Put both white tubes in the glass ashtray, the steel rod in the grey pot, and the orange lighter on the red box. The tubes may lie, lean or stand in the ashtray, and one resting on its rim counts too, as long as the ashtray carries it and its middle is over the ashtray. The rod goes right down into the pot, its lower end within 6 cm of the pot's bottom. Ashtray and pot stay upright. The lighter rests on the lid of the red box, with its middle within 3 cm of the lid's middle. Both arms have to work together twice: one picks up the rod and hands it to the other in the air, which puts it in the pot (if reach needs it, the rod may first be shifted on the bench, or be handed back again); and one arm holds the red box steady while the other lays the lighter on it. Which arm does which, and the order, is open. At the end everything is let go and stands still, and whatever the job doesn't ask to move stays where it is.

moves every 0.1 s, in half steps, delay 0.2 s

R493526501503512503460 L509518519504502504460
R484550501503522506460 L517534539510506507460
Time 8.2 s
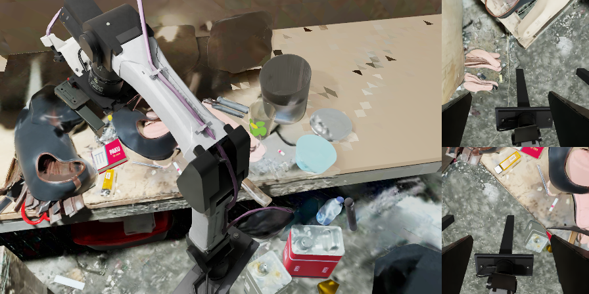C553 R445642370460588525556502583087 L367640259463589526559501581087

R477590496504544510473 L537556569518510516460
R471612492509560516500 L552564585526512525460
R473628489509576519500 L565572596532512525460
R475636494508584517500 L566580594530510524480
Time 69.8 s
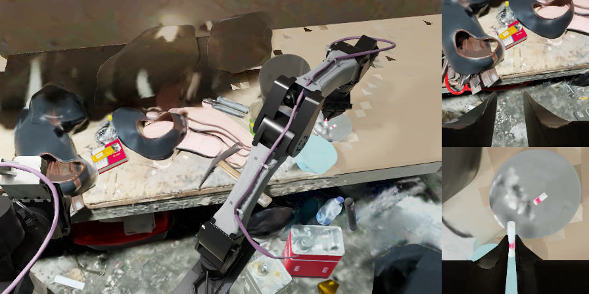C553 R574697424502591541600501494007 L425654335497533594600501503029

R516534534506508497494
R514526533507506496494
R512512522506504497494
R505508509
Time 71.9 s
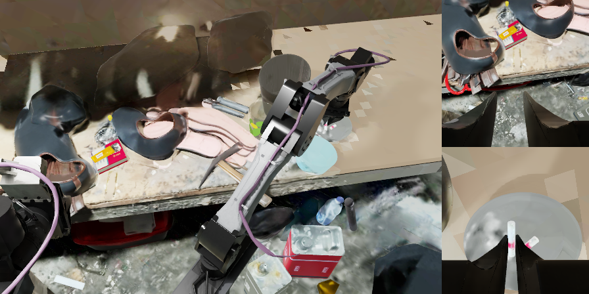C553 R579710432505590543599501486019 L425654335497533594600501503029

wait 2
R500476494
R499454490
R498426477507500499500
R498404466513500496500
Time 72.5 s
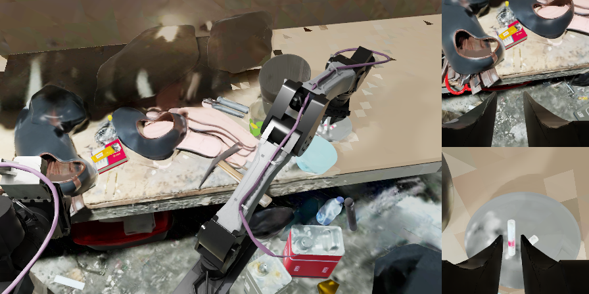C553 R578708431505591542599502486019 L425654335497533594600501503029

R489374450520498495500
R492342439529498492500
R495354447529498492500
R493386457524496494500
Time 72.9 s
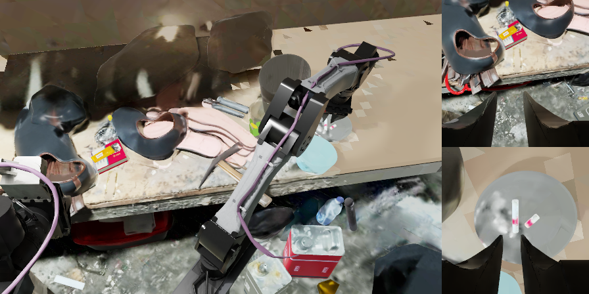C553 R577697425505589546599502485019 L425654335497533594600501503029

R487440474514494498500
R484478482507494502500
R485490487503494503500
R488484490
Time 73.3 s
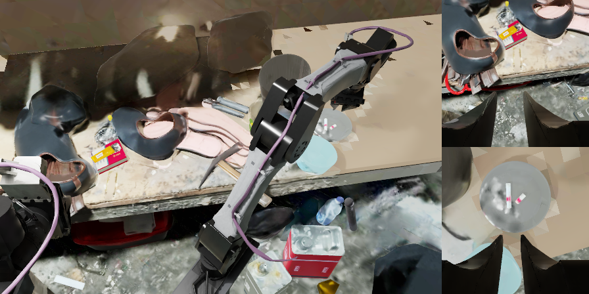C553 R579684421509584554599500484019 L425654335497533594600501503029

R488482490
R488482490
R489484488
R493482493
